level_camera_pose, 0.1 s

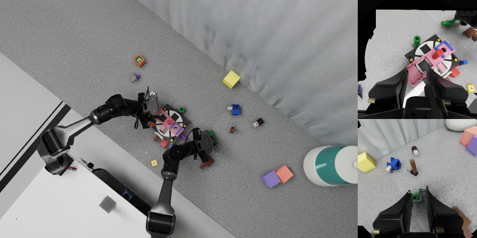R 156 1435 143, 75 59 30, 30 11 -95, 24. L -87 1384 258, 56 82 9, 16 0 -99, 37. Camera 1503, 1 99 16, 100 -1 0
R539859286575559530530511405024 L478846315556582509516500401037

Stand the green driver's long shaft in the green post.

R541862286575559530530510405023 L478846315556582509516500401038
